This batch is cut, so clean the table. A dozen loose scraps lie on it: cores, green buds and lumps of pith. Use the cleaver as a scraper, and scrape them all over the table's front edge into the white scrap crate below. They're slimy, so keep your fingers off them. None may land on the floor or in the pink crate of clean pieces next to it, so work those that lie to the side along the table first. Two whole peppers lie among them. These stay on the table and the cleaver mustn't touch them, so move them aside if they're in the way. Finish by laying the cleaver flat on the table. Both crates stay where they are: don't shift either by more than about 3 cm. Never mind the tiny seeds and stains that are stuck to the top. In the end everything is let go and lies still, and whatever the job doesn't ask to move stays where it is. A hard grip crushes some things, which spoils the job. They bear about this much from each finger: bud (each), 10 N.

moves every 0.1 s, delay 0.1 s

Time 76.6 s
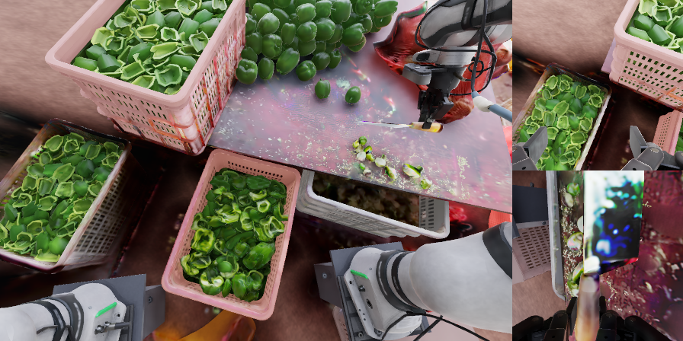C567 R645644349511583445515553584028e607522291 L381579303494588547599500512089e421532157

R498514509499496504490
R498513508499497503490
R498510506499498503490
R499506504
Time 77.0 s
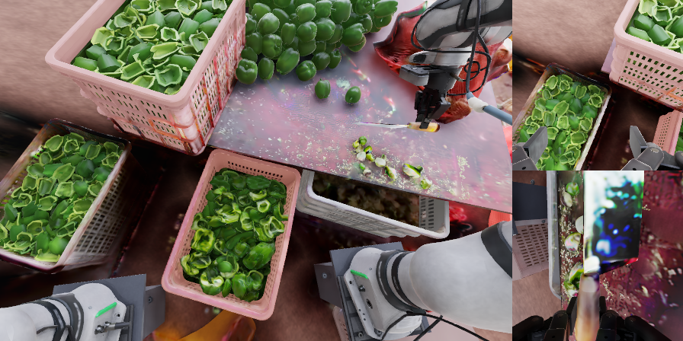C567 R645646351511583445511554583028e607523292 L381579303494588547599500512089e421532157

R500502502
hold
R499497499
R497497498
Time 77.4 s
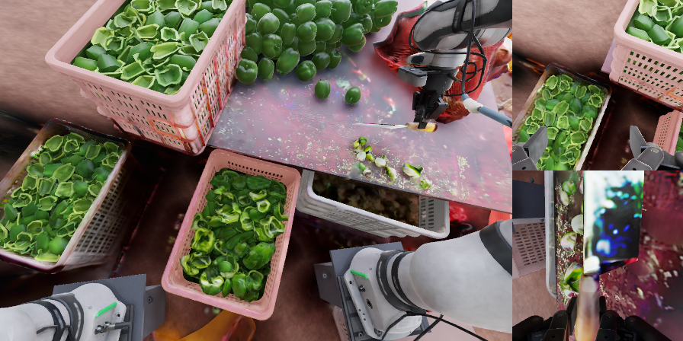C567 R645648352511583445510555583028e608525294 L381579303494588547599500512089e421532157

R496497498
R496497497
R497497497
R499497497
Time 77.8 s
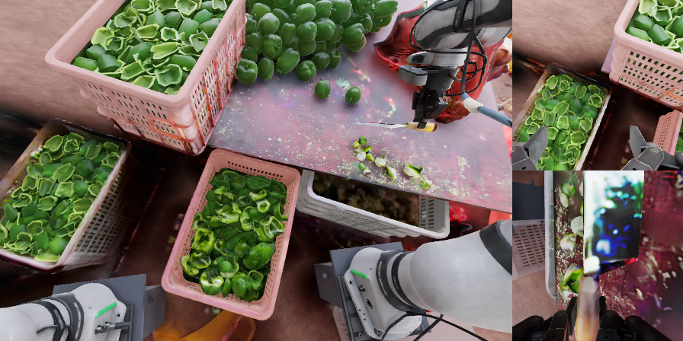C567 R645648352510583445510554583028e608525294 L381579303494588547599500512089e421532157

R499497497
R499498498
R499499498
R499500498
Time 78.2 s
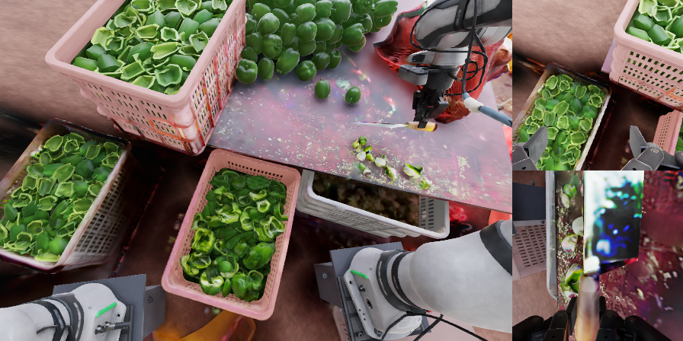C567 R645647352510583445510554583028e608525294 L381579303494588547599500512089e421532157

R500501498
R500501498
R500501498
hold
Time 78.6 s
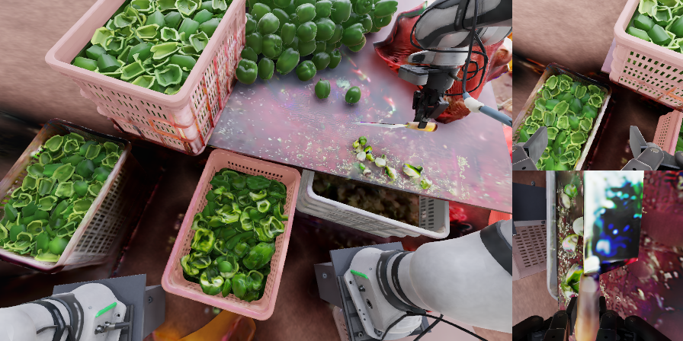C567 R645647352509583445510555583028e608524294 L381579303494588547599500512089e421532157

hold
hold
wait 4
R493504508501494498490
R485508515501488497490
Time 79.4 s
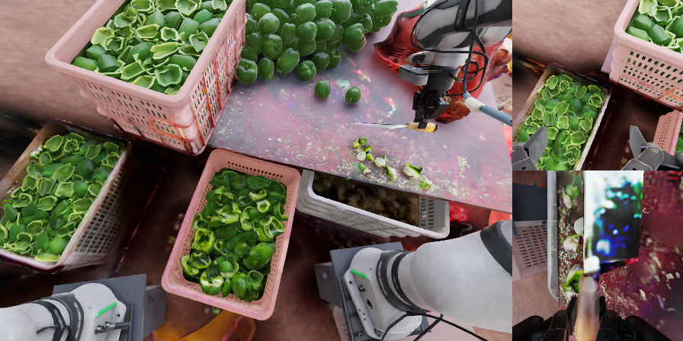C567 R644647352509583445510555583028e607524294 L381579303494588547599500512089e421532157

R483519517501486497490
R485529515501486496490
R494532510500490497490
R502532505499494497490
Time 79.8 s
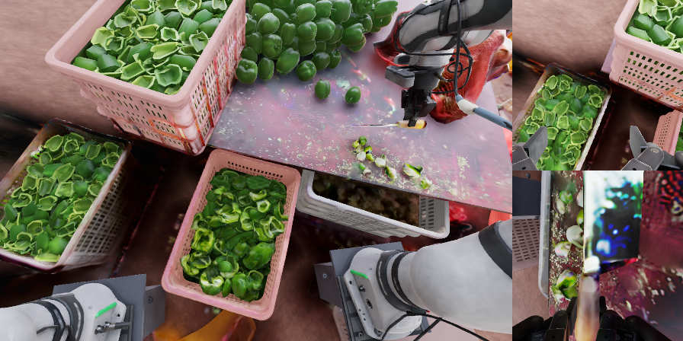C567 R638651355516584448501553585028e605525295 L381579303494588547599500512089e421532157

R508524493499497498490
R510518483500498498490
R510511473
R510505467
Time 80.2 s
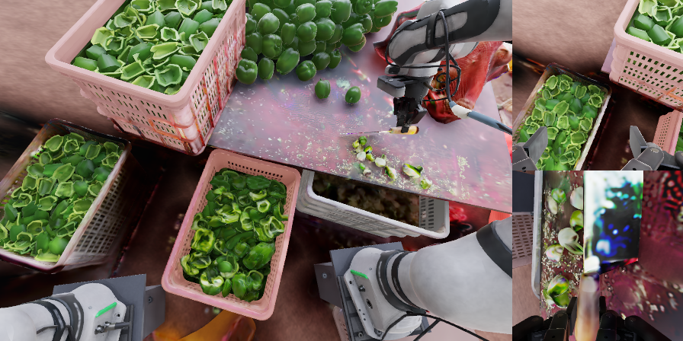C567 R638658353518583447499554584028e604526296 L381579303494588547599500512089e421532157

R509500465
R508498465501499497490
R507498467501499497490
R506498470501499497490
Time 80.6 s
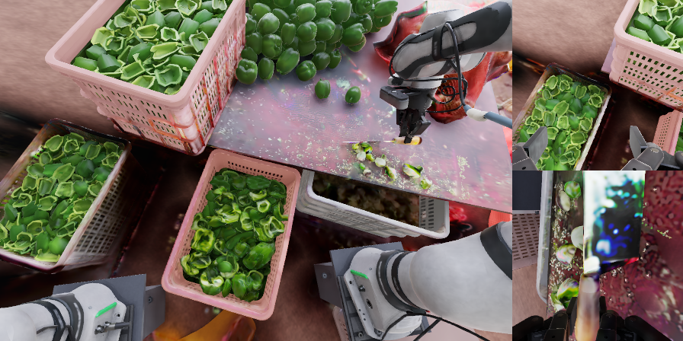C567 R639659343518583447499554584028e605522292 L381579303494588547599500512089e421532157

R506498472
R507498473
R508498474
R508498474
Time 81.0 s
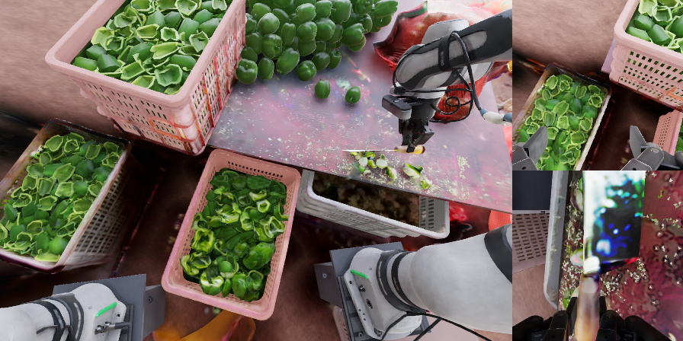C567 R639659335518583447499554584028e605519287 L381579303494588547599500512089e421532157

R508498474
R508498474
R508498475
R508498475
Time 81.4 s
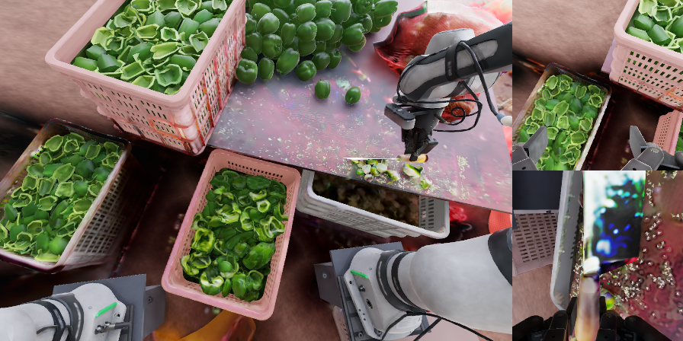C567 R639659327518583447499554584028e605516283 L381579303494588547599500512089e421532157

R508498475501499498490
R508498475501499498490
R509498475501499497490
R509498475501498497490
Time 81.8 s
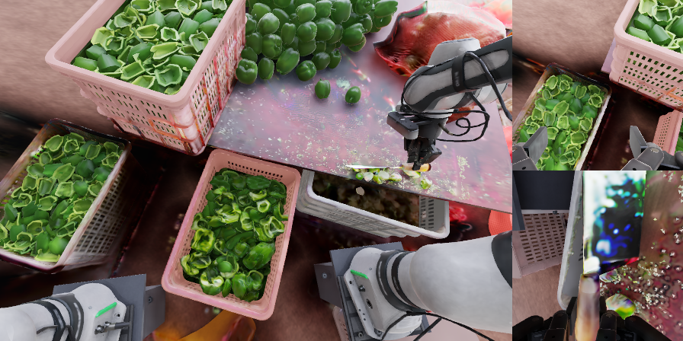C567 R640659319518583447499554584028e605513278 L381579303494588547599500512089e421532157

R509498476502498497490
R508498476502499498490
R509497476
R509497475
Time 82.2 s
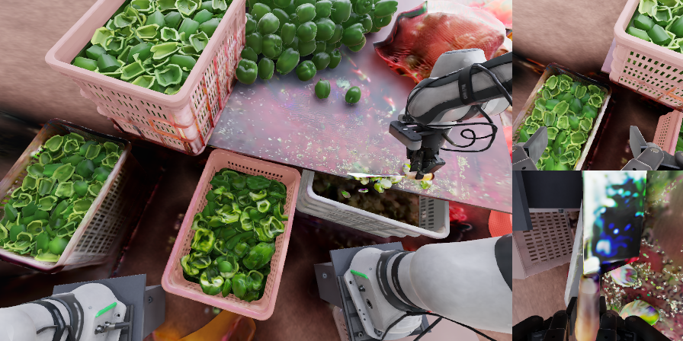C567 R640659311519583447499554584028e605511274 L381579303494588547599500512089e421532157

R509497476501499498490
R509497477501499497490
R509497477502499497490
R509497478502499497490
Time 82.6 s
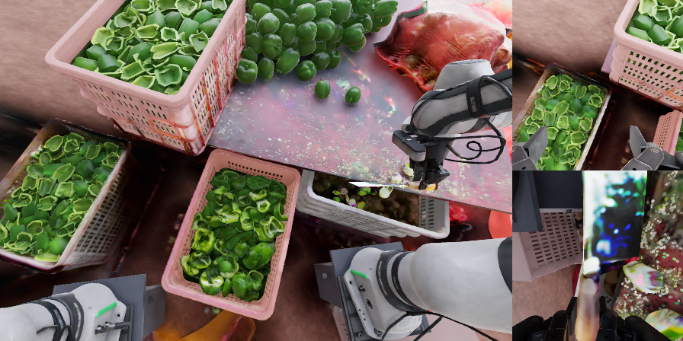C567 R640659303519582446499555584028e605509269 L381579303494588547599500512089e421532157

R509485483502499498490
R509472488
R523460504502501498490
R537451515501504498490
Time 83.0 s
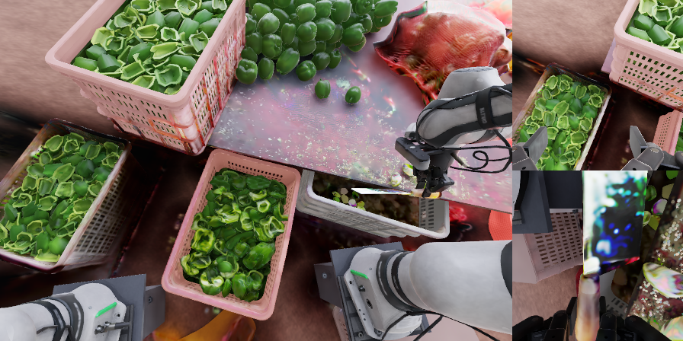C567 R641657297519583447500554584028e604507263 L381579303494588547599500512089e421532157

R548459523501506499490
R554471528500507500490
R552483529499508500490
R550492530497508501490
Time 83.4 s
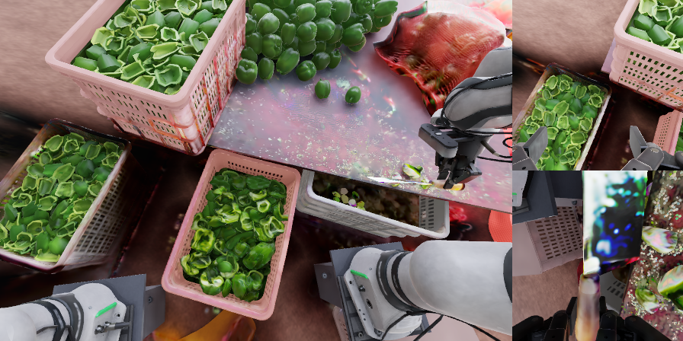C567 R651646302517584449506551586028e605505258 L381579303494588547599500512089e421532157

R550499532496508501490
R550502533496508501490
R551504534496508501490
R550504533496508501490
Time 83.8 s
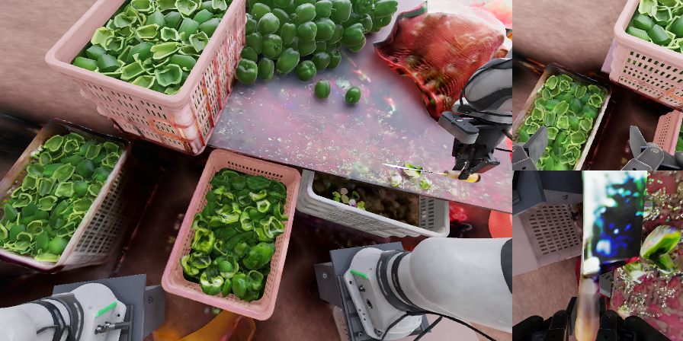C567 R663645309511585448513550586028e609508265 L381579303494588547599500512089e421532157

R546503530496507501490
R539502526496505501490
R533503522496504501490
R527504519496503501490
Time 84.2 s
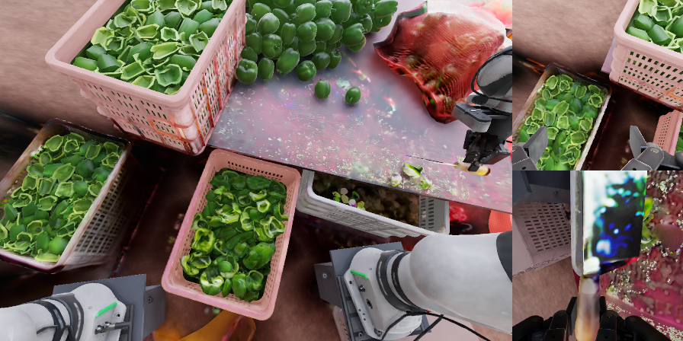C567 R673645315507585447519551584028e613512274 L381579303494588547599500512089e421532157

R524504517496503501490
R521504515497502501490
R520503513497502501490
R518503512497502501490
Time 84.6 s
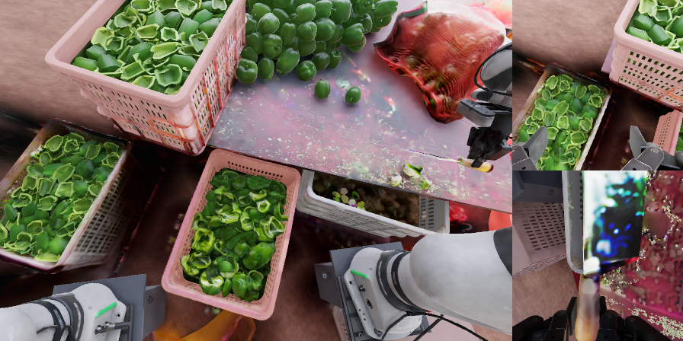C567 R678646318506584447522551583028e615515279 L381579303494588547599500512089e421532157

R518502511497502501490
R517503511497501501490
R516503510497501501490
R513502508
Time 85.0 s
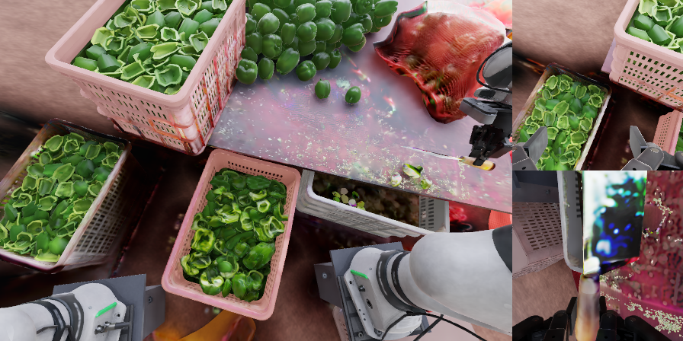C567 R681647320505584446524551582028e617517281 L381579303494588547599500512089e421532157

R511502507
R509501506
R508501505
R508501505
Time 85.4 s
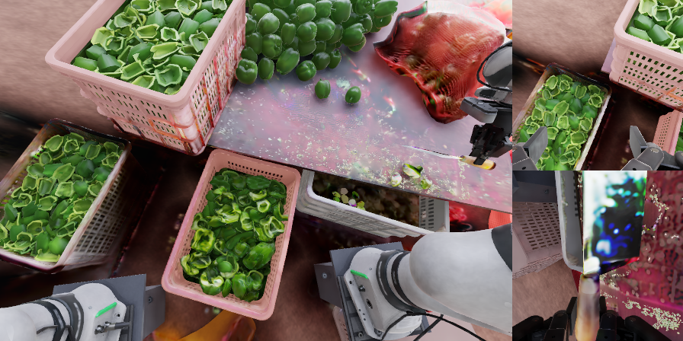C567 R682647321504584446524552582028e618518282 L381579303494588547599500512089e421532157

R508501505
R507501505
R506501504
R503501503
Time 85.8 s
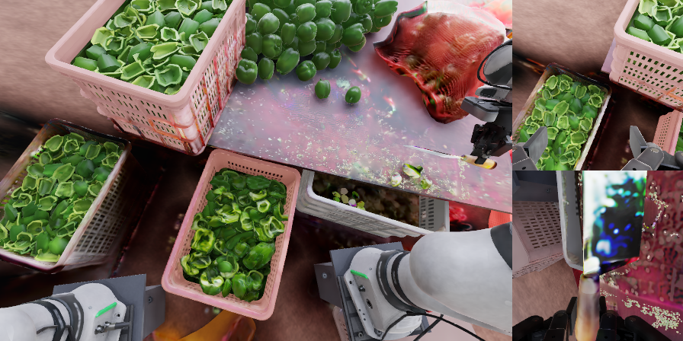C567 R683647322504583445524553581028e618520284 L381579303494588547599500512089e421532157

hold
hold
R499498499
R498498499
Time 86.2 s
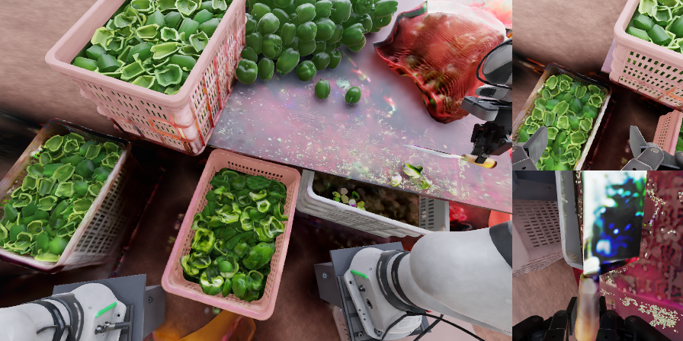C567 R684648322504583444523554581028e619521285 L381579303494588547599500512089e421532157

R498498499
R498498499
R498498499
R498498499
R498498499
R498498499
R498499499
R498499498
R498500498
R498500498
R499501498
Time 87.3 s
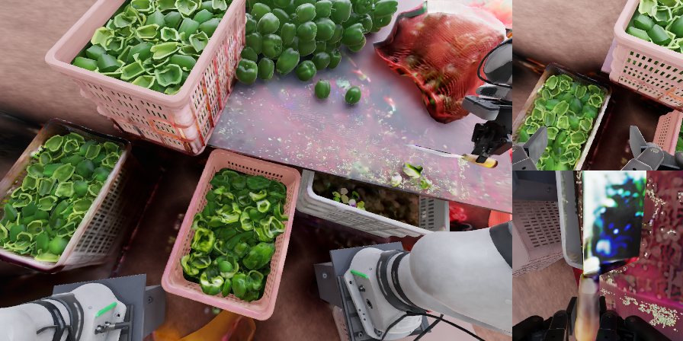C567 R684647322503583444524554581028e619520285 L381579303494588547599500512089e421532157

hold
hold
hold
hold
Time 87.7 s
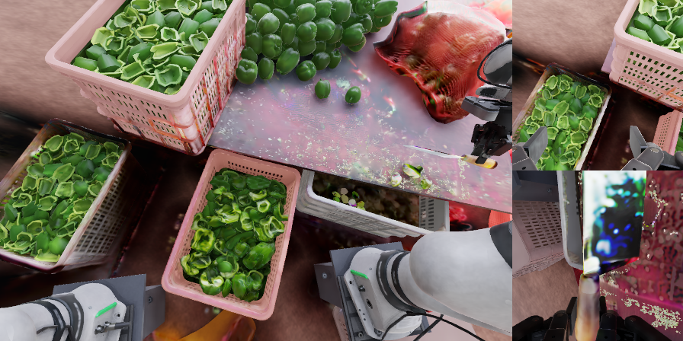C567 R683647322503583444523554581028e619520285 L381579303494588547599500512089e421532157

hold
R497511503500499498490
R493522505499497496490
R491529506498497495490
R493533505497497494490
R498529499497498494490
R503525494498499495490
